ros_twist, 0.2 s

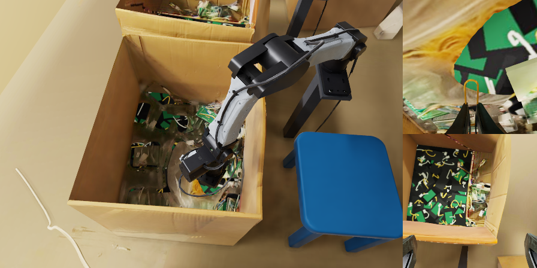R 275 -252 729, 46 2 -89, 0 -100 -2, 98. L 319 499 174, -1 15 -99, -43 -89 -13, 8. Camera 335 753 1014, 3 -45 -89, -100 -8 0

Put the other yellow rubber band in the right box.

right_twist: {linear: {x: 0.000, y: 0.000, z: 0.000}, angular: {x: 0.00, y: 0.00, z: 0.00}}
right_gripper: {position: 0.098}
left_twist: {linear: {x: 0.012, y: 0.011, z: 0.028}, angular: {x: 0.04, y: -0.05, z: 0.00}}
left_gripper: {position: 0.004}
